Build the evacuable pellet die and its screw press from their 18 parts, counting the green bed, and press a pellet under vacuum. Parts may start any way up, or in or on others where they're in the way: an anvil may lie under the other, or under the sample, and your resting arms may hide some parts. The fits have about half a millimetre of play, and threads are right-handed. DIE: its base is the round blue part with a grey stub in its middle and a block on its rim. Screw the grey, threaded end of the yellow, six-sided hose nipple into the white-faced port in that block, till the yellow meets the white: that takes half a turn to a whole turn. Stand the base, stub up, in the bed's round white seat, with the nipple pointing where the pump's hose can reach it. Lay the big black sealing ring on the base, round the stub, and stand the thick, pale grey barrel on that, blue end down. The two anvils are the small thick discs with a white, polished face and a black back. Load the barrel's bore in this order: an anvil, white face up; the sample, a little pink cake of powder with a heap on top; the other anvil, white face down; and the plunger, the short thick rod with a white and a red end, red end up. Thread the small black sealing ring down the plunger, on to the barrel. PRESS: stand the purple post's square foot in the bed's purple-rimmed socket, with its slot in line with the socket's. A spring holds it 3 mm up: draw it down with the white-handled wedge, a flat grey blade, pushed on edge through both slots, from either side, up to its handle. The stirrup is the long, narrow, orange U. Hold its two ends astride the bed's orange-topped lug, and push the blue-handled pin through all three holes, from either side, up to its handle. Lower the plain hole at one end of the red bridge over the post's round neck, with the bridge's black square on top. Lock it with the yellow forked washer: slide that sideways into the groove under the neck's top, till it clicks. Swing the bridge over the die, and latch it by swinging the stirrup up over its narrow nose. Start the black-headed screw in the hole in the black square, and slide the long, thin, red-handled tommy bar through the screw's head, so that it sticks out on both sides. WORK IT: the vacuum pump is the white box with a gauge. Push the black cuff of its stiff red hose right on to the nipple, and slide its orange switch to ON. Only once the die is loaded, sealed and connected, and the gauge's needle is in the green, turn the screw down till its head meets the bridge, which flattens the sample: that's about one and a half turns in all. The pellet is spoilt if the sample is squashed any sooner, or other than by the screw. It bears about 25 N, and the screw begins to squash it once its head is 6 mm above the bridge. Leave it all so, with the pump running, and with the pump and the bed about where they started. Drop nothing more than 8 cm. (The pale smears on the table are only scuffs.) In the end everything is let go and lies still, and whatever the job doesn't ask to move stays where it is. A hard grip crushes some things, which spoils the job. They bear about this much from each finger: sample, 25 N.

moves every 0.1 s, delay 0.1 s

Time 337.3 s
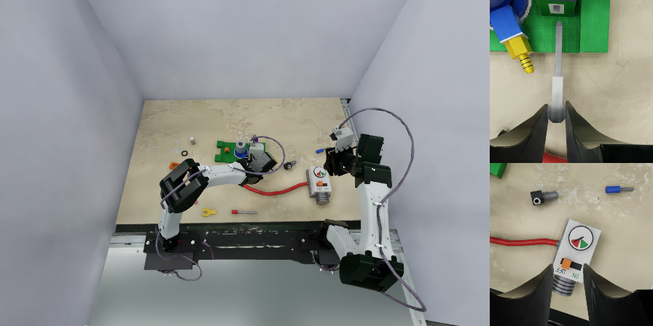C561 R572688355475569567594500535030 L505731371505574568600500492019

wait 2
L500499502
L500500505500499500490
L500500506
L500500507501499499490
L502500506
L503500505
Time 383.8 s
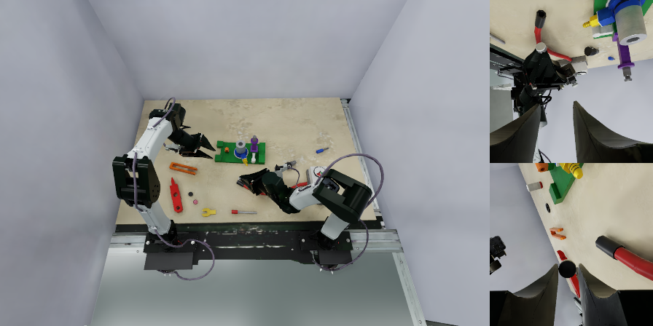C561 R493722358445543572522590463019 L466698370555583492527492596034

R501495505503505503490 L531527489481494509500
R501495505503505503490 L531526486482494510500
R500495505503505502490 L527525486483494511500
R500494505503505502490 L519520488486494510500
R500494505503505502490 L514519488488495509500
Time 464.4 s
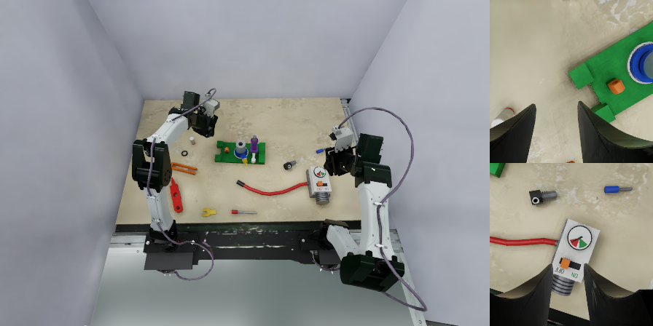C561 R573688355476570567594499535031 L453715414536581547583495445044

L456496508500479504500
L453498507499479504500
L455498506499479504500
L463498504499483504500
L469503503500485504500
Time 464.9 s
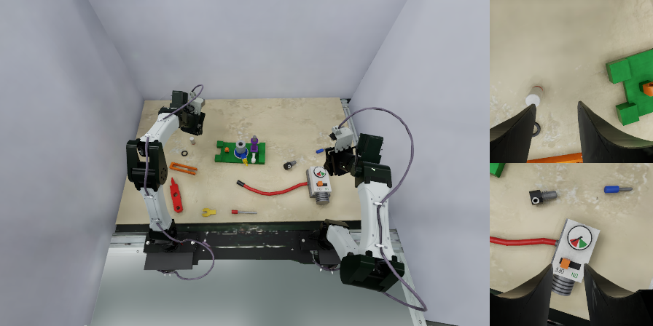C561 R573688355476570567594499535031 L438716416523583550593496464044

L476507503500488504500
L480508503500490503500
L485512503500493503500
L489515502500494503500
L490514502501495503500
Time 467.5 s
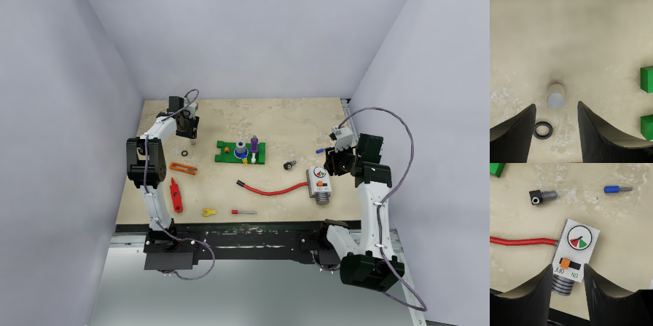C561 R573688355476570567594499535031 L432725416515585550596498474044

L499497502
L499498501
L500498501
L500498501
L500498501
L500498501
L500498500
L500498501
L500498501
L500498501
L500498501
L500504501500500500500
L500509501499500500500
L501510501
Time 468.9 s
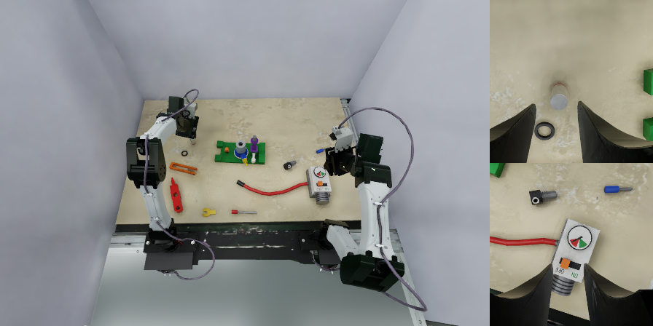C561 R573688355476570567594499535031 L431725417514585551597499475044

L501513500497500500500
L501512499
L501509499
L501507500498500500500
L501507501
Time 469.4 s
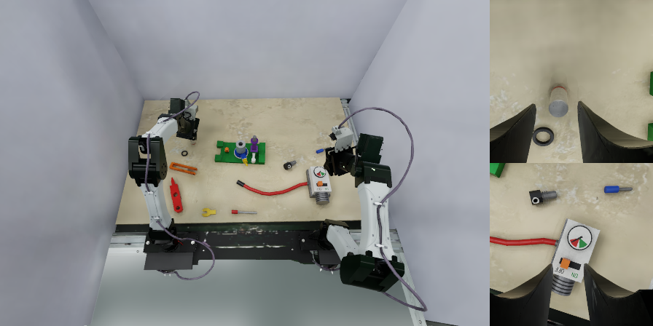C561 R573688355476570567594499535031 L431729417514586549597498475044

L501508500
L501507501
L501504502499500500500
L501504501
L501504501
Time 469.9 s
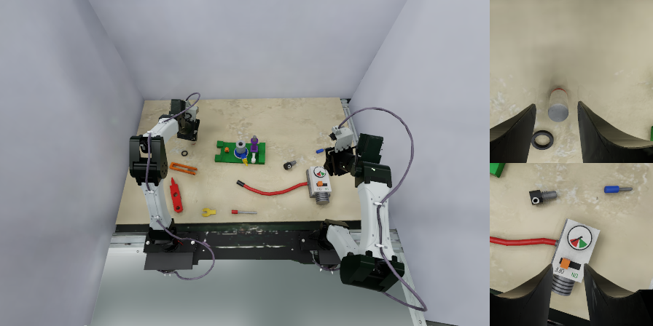C561 R573688355476570567594499535031 L431732416514587547597498475044

hold
L501499502
L501498502
L501498502
L501498502
L500498502
L500497502
L500497502
L500497502
L500497502
L500497501
L500497501
L500497501500500500464
L500498501500500500464
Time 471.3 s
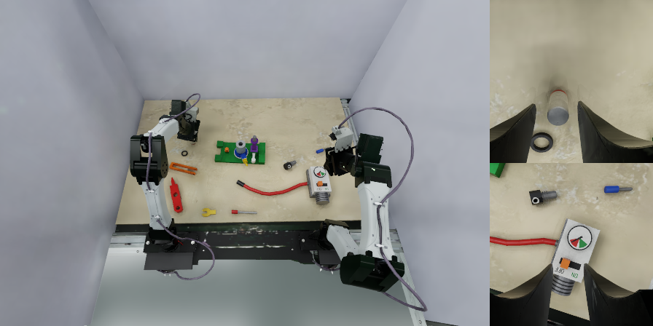C561 R573688355476570567594499535031 L431733416514587546597498475034

L500498501500500500475
L500498501500501500490
L500498501500501500490
L500498501500501500490
L500498501
L500498501
L501498500
L501498500
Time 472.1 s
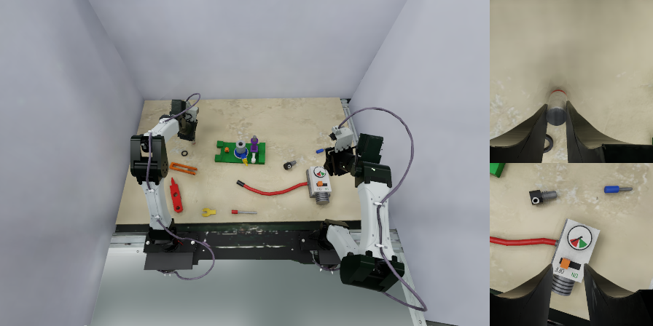C561 R573688355476570567594499535031 L431732417514587547597498475019

L501498499
L500498499
L501498500
L501498500
L501498500
L501498500
L500498500
L501498500
hold
R495499503499502505500 L501486500503500500490
R490497506497504511500 L500473500505500500490
R486496509495506515500 L509461502508499497490
R483492511494507519500 L518450505511499495490
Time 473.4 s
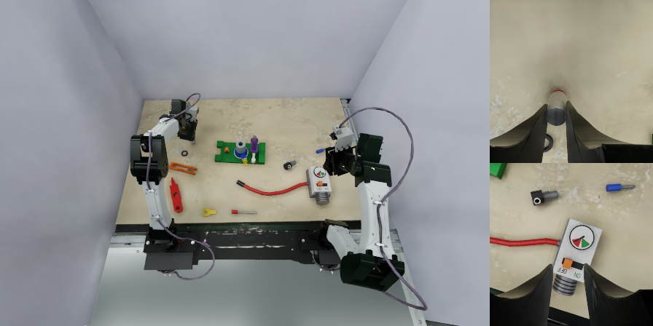C561 R572689356474571565595506531031 L431732416514588546597498475019

R483488512496506518500 L522444507513498494490
R481484511497506517500 L534446509514499492490
R481485511497505517500 L543452510515499490490
R480486511496505517500 L549457511515498488490
R484488509497504514500 L539464510513498489490
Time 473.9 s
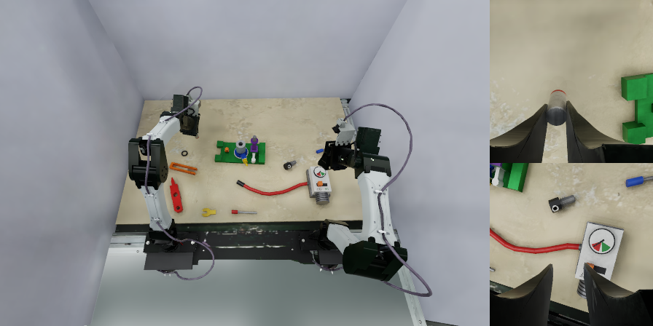C561 R567687359467571562594526521031 L441720419518581555597494477019

R484487509497504514500 L539465508513498487490
R483486510497504514500 L540466506513498486490
R482484512497505515500 L547466505514499484490
R484487510498503513500 L541469503513500486490
R484487510497503513500 L544466501513500485490
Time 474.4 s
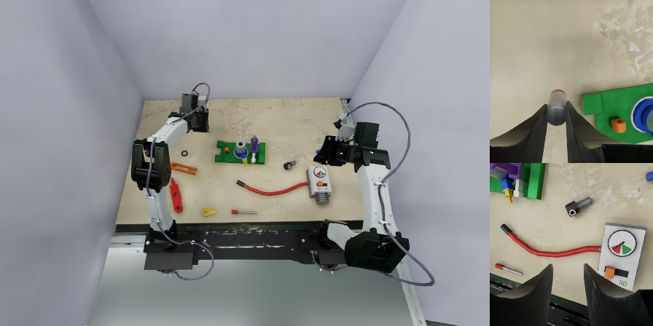C561 R563686361461570560591541512031 L455715421526573563596485478019

R484486510496504514500 L543464500513500484490
R483484512495504515500 L548461499514500482490
R485486510497503512500 L540463499512501485490
R485486509496503513500 L542462497512501484490
R484486509496504513500 L542460495512501483490
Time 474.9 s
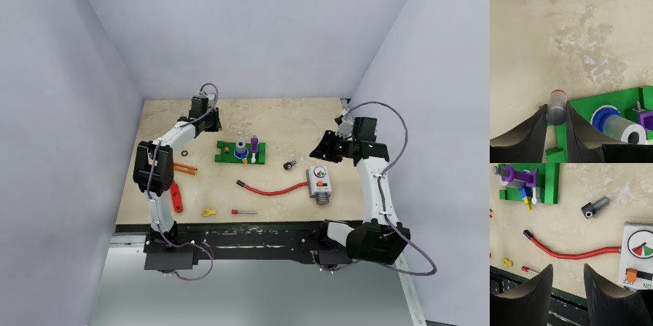C561 R560685364455569557585553502031 L468710421535564568594474477019

R482485511495504515500 L546458492512502481490
R485487509496503512500 L539461493511502484490
R485486509495503513500 L539458491511503482490
R485485510495503513500 L539457489511503481490
R483484511494504515500 L543456485511503479490
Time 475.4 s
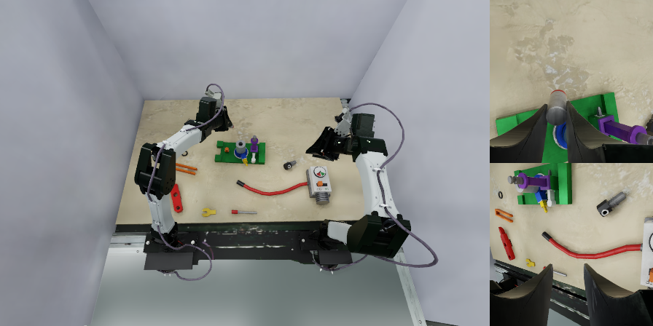C561 R556683367450567554577564491031 L481705419544554572589462474020

R485487509495503512500 L537459487510503483490
R485487508495503512500 L539456484510504482490
R484486509494503513500 L537454483510504481490
R483484511493503514500 L540452479510505479490
R485486510495502512500 L533456481509504482490
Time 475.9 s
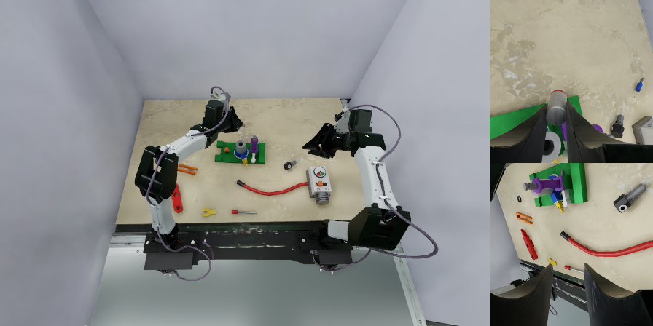C561 R552681370445566551567572480031 L494699414553543573581450470020

R485486509494503512500 L534454479509505481490
R485486509493503513500 L532453476508505480490
R484485511492504514500 L535452473508506478490
R482484513489505517500 L537449468508508477490
R480484514487506519500 L537447466508508477490
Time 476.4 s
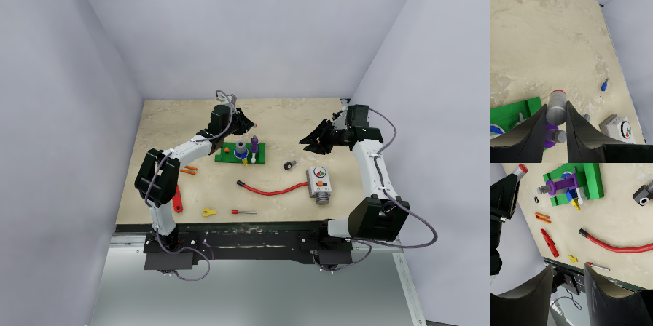C561 R549680373439564547555577467031 L506692407563531571570437465020

R478482516485506520500 L531449468507507478490
R478482517483506521500 L526450471507506480490
R478482517482506521500 L519455476507506483490
R479483516481507521500 L514459478506505485490
R479483515481507521500 L510464480506505487490
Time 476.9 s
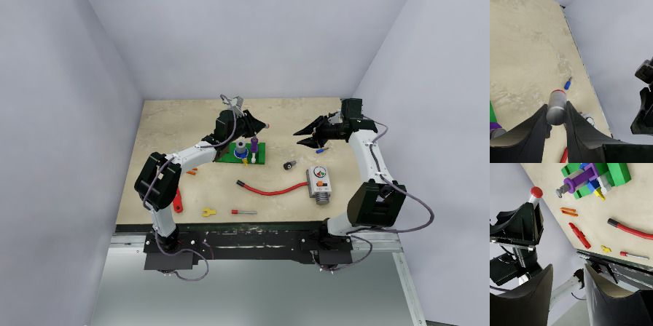C561 R543677380431560540534576445031 L515683400571518568556428461020

R480483515481506521500 L509467480505504488490
R480483516480506520500 L508469481506504490490
R481484516479505520500 L507470482506504491490
R482485515480505518500 L505471484506504492490
R483486513481504517500 L503472485505503492490
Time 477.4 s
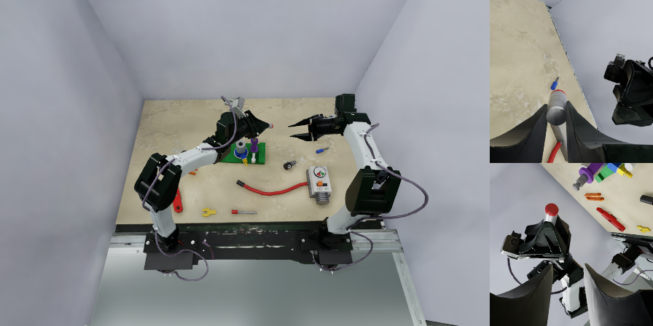C561 R538675386423554534513565425031 L518681398573514567552425459020

R482489511484503515500 L502473486505503493490
R481491510487502513500 L502475486505503493490
R480494507491500510500 L501476486506503494490
R482495506495499507500 L501476487506503494490
R485495504497499505500 L501477487506503494490
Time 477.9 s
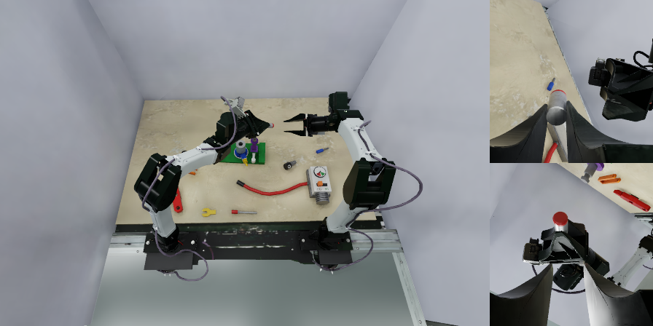C561 R533675390418550529502553415031 L518680397574513566550424460020

R487496503499499504500 L501476487506503494490
R487498502499499503500 L501476487505503495490
R489499501499498503500 L501477487505503495490
R490502500499498502500 L501477487505502495490
R491504500 L501477487505502495490
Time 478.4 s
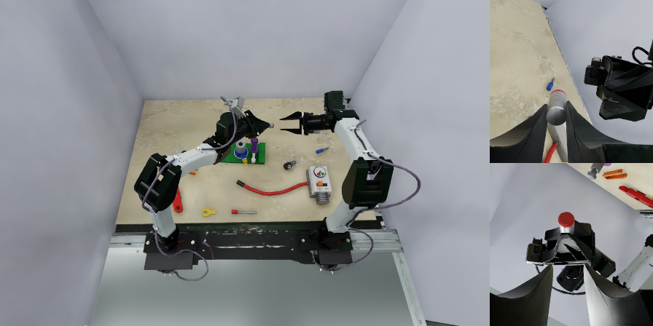C561 R530674391418548529501553415031 L518680397574513566550424459020

R491504500 L501477487505502495490
R491505500 L500478488505502495490
R492506499498499501500 L500478489505502495490
R494506499497499501500 L500479490505502495490
R495506498497499501500 L501482492504502496490
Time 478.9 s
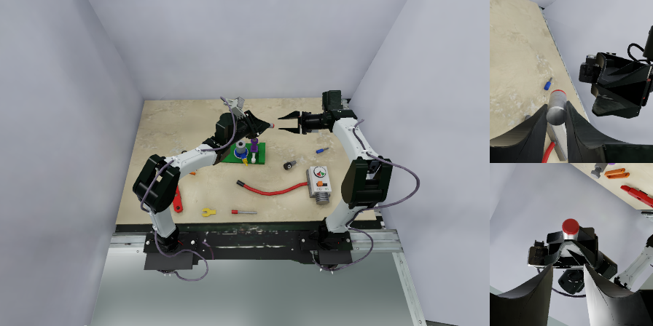C561 R529674392417547530501554416031 L518678396574511566549424458020

R496507497497499501500 L501486493503502496490
R496506497497499501500 L501487493503502497490
R496507497497498501500 L501487493503502497490
R496506497497498501500 L501487493503502497490
R496506497497498501500 L501487493503502497490
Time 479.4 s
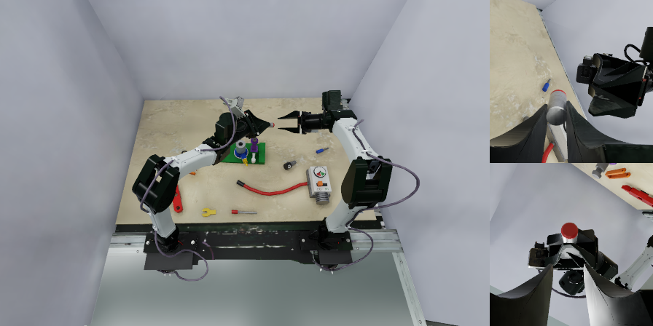C561 R529674392417547530501554416031 L518677396574510566548423458020

R496506497 L501487493503502497490
R496505496 L501487493503502497490
R496504496 L501487493503502497490
R496504496 L501488493503502497490
R496504496 L501490494503501497490
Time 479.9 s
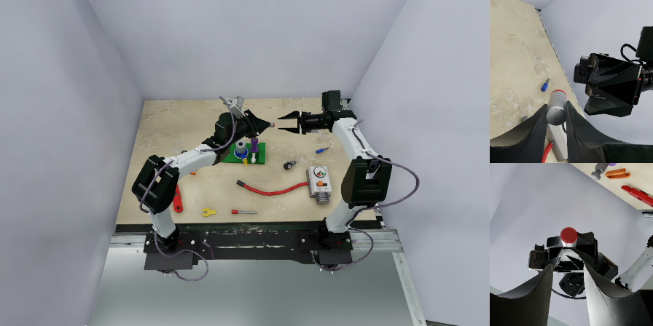C561 R529675392417547529501554416031 L519675395575509565547423456020

R496504496 L501495497
R496504496
R496504496
R496504496 L499502500
R498503497 L499503500
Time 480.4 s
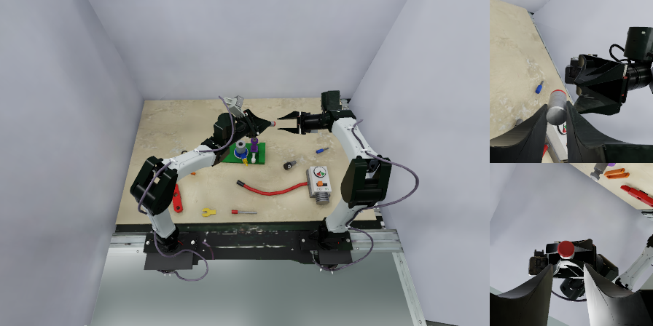C561 R528675392417548528501553415031 L519673394576506565545423454020

R499502497 L499503500
R500501498
R500501498
R500501498
R500501498
R500501498
R500501498
R500501498
R500501498
hold
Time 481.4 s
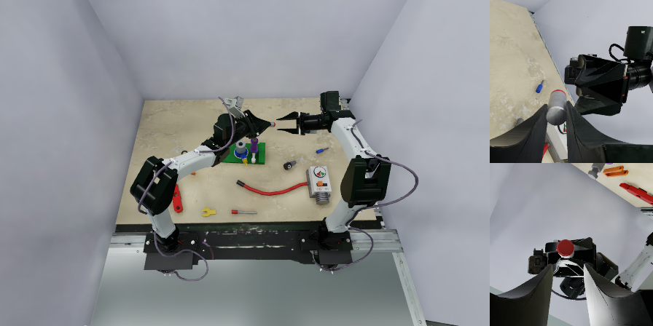C561 R528675392416547527502552415031 L519674394576506565545423455020

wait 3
R496502502
R493503503501499499500
R491504504
R491504506502499499500
R492502508503500499500
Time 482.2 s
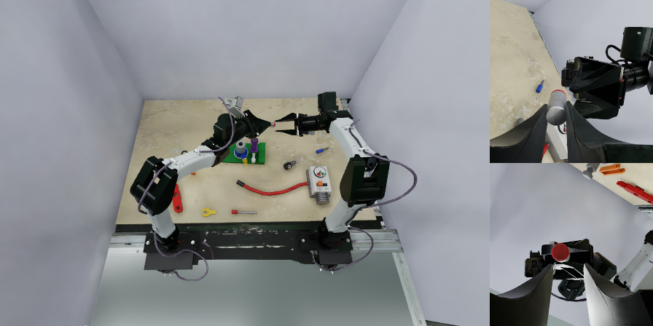C561 R525677391416548524504551414031 L519674394576506565545423455020

R495500508504500499500
R495500508504501499500
R495500508503501499500
R494500508503501499500
R495501508
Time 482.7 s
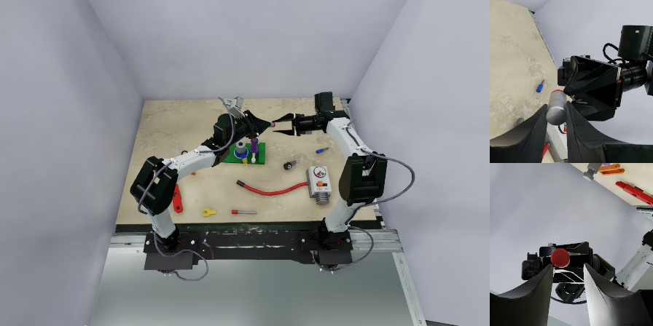C561 R523678392415547524505552415031 L519674394576506565545423455020

R496501508
R498500507
R499500507
R500500506
R500500506
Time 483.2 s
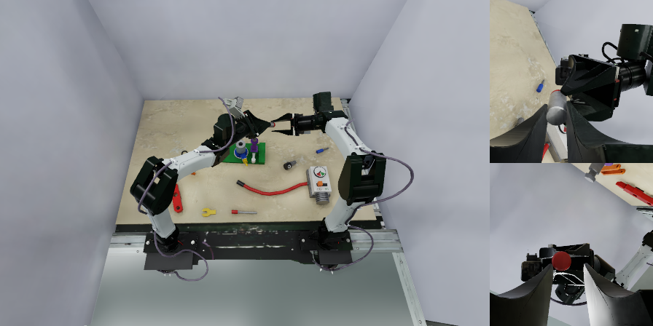C561 R523678392415547524505553415031 L519674394576506565545423455020

R500500506 L501498501
R500500506
R500500506
R500500506
R500500506
R500499504
R500499503
R501498502
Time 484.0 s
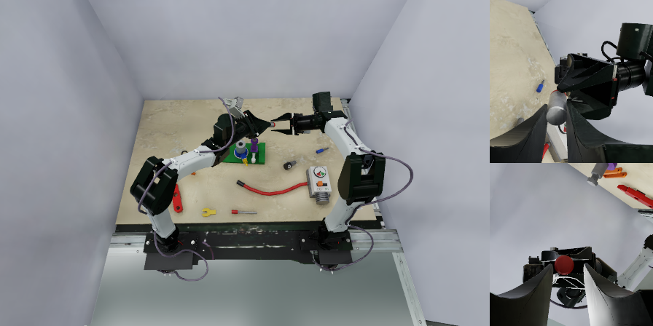C561 R522679393416547525504553415031 L519674394576506565545423455020

R501498501
R501498501
R500498501
R501498501
R501498501
R500498501
R501498501
R500498501
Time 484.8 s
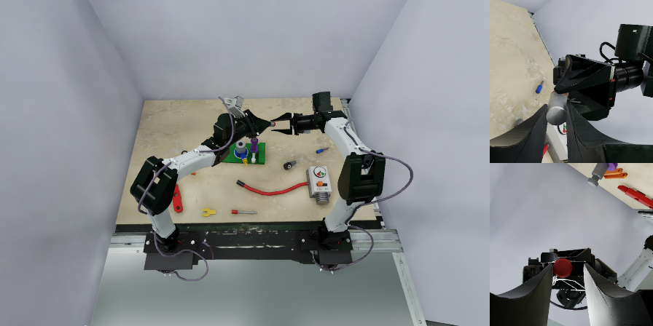C561 R522679393416548525504553415031 L519674394576506565545423454020

R501498501
R501498501
R501498501
R500498501
R501498501
R500498501
R500498501
R501498501
R500498501
R500498501
R500498501
R500498501
R501498501
R500497501
R500498501
R500498501
R499498502
R498498503502500500500
R497498503
R497497504
R498497503
R499498503
R499497502
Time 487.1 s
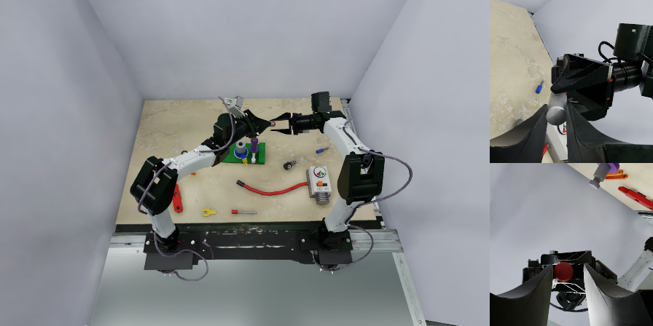C561 R522679394416548526504553416031 L519674394576506565545423454020

R499496502
R499496501
R500496501
R500496501
R500496501
R500496501
R500496501
R500496501
R500496501
R500496501
R500496501
R500497501
hold
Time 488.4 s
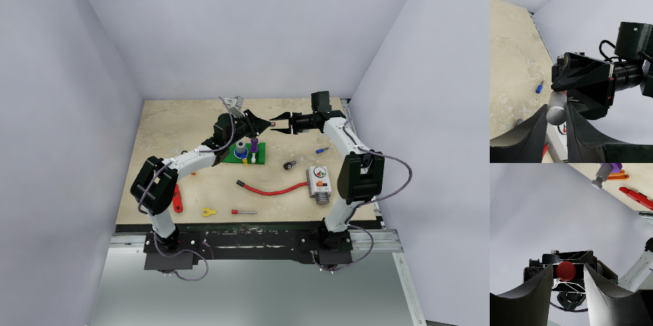C561 R521678395416547526504554416031 L519674394576506565545423455020

hold
hold
hold
R500500500500500500477
R500500500500500500477
R500500500500500500484
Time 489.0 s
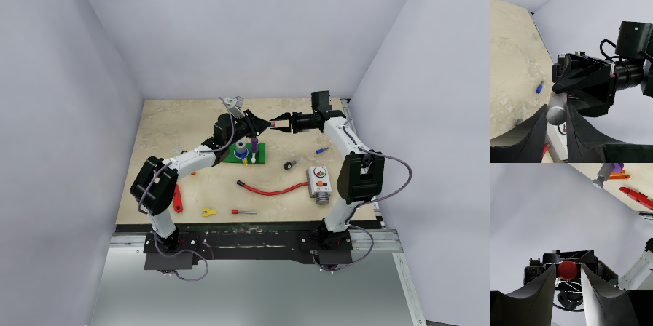C561 R521678395416547526504554416020 L519674394576506565545423455020

R500500500500500500489
R500500500500500500489
R500500500500500500489
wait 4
L500500500500500500514
L500500500500500500512
L500500501500500500510
